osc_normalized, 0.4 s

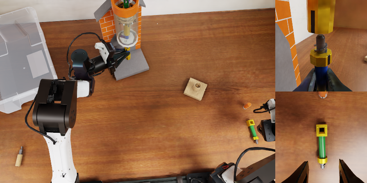R 165 -438 91, 26 1 -97, 6 -100 1, 35. L 491 36 128, 38 -92 -1, -92 -38 1, 12. Camera 23 29 893, 37 -3 -93, -8 -100 0

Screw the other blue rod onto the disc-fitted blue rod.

[0.000, 0.000, 0.000, 0.000, 0.000, 0.000, 0.29, 0.000, 0.000, 0.051, 0.000, 0.000, 0.000, 1.00]
